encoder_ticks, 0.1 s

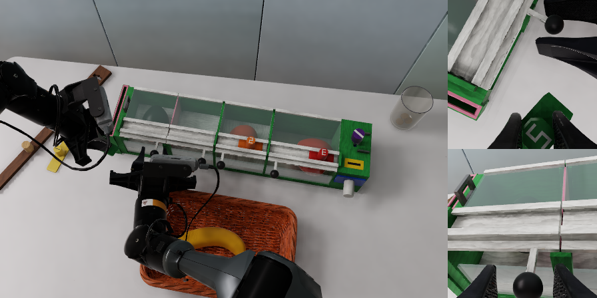R joints 70 143 -94 84 -51 -38, 370 153 93, 90 22 -38, 14 -96 -23, 36. L joints 5 105 -73 -25 61 77, 363 242 152, 5 -43 -90, -89 -43 15, 16. Camera 20 -35 939, 41 5 -91, 12 -99 0
2843,3680,981,3006,1470,1616,36,2108,3246,1215,1760,2743,2921,16

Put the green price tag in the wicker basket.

2856,3648,1022,3013,1461,1628,36,2108,3246,1215,1760,2743,2921,10
